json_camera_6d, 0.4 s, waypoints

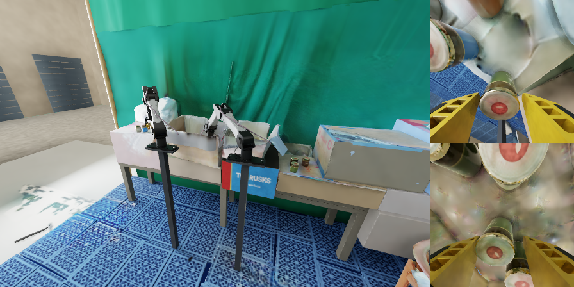R -68 54 1414, -19 83 53, 74 -24 63, 64. L -563 -151 1468, -3 90 44, 90 -17 41, 63. Camera 767, 0 -92 -38
{"right": {"position": [-0.068, 0.054, 1.414], "rotation": [-0.647, -0.507, 0.569, 0.739, -0.236, 0.631], "gripper": 0.064}, "left": {"position": [-0.563, -0.151, 1.468], "rotation": [-0.441, -0.408, 0.799, 0.897, -0.169, 0.408], "gripper": 0.063}}

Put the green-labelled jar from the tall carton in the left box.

{"right": {"position": [-0.064, -0.029, 1.379], "rotation": [-0.644, -0.535, 0.547, 0.740, -0.252, 0.624], "gripper": 0.064}, "left": {"position": [-0.563, -0.151, 1.468], "rotation": [-0.432, -0.410, 0.804, 0.902, -0.166, 0.400], "gripper": 0.064}}
